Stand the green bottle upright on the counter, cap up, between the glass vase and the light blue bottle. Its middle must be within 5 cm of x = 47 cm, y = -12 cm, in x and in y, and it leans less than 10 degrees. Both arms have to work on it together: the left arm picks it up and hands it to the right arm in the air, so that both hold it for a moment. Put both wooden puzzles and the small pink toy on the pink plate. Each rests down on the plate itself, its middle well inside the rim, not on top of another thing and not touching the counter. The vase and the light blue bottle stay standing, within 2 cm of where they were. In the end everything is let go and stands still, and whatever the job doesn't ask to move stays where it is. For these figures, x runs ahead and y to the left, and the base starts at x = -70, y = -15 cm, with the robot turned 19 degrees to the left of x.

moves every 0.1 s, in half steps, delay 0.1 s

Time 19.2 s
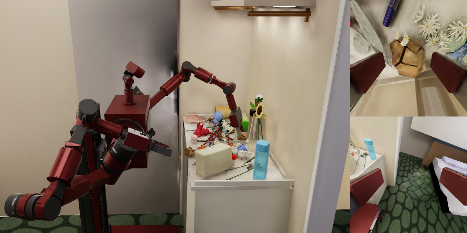C520 R497625503592538501513472405091e410636438 L607705726532594488534500594070e521610774 E522538

hold
L504512500
L510526497
L510530497498502499500
L510528497
L505516498500500500460
L501504498500500500460
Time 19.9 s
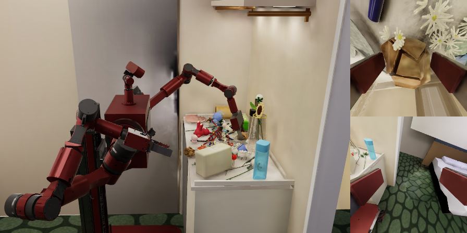C520 R497625503592538501513472405091e410636438 L610710725533594488535500594064e523613774 E522538

L500500500500500500460
L500500500500500500460
L500500500500500500460
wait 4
L501480498
L500462496
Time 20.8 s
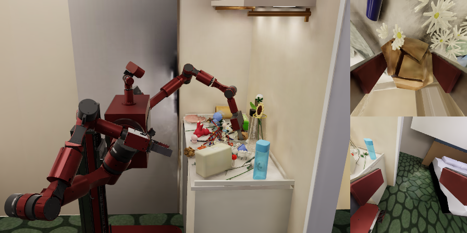C520 R497625503592538501513472405091e410636438 L610710725532594488535500594064e523612773 E522538

L498440495
L496426498
L481406510
L463394517
L455406531501486498490
